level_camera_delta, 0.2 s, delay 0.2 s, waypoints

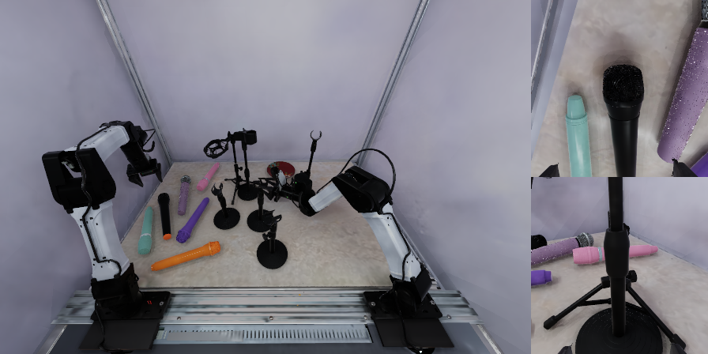R -7 563 611, -87 5 48, 48 -1 87, 58. L -484 513 574, -3 100 8, 91 -1 41, 66. Camera 662, 0 65 76, 100 0 0

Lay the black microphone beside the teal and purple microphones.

R500500500500499501501 L500497502502500500501
